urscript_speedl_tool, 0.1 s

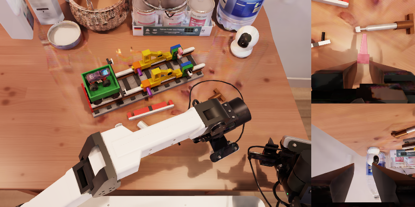R 335 634 203, 16 58 80, -98 -1 19, 28. L 154 705 276, 7 93 35, 87 -23 43, 19. Camera 784, 3 90 44, 100 -3 0

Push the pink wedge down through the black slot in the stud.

speedl(in_tool([0.000, 0.000, 0.000, 0.00, 0.00, 0.00]), a=5) # right
rq_move(175) # right
speedl(in_tool([0.071, 0.027, -0.005, -0.14, -0.25, -0.62]), a=5) # left
rq_move(235) # left
